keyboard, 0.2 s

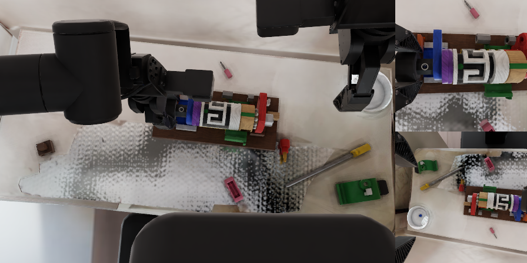R 200 534 209, 10 99 0, 2 0 100, 100. L -54 794 213, 24 97 -1, -11 2 -99, 45. Camera 855, 0 98 21, 100 0 0

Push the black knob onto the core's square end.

R> x1 L> d1 z29
